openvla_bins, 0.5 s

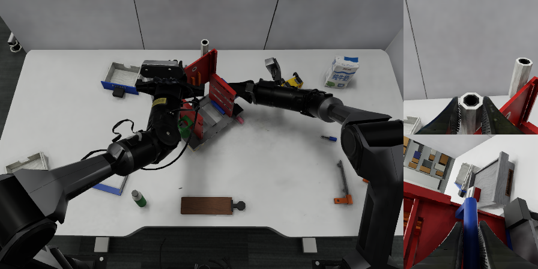R 82 -128 869, -90 -23 38, 37 7 92, 13. L -61 -154 715, 8 -76 64, 100 8 -3, 18. Camera 840, 0 -43 -90

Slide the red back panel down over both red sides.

128 128 128 128 128 128 0 128 133 137 128 128 128 0
